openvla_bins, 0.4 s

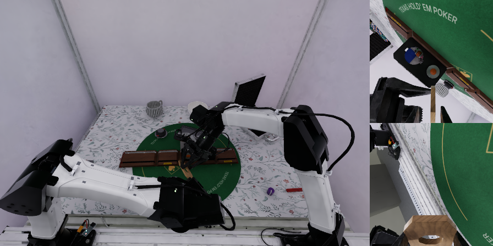R 7 156 629, -59 80 5, 47 29 84, 48. L 22 202 576, 18 -9 98, -74 65 20, 23. Camera 655, 0 -76 -65

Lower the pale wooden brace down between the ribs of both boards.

128 127 127 130 127 129 100 128 128 128 128 128 128 59
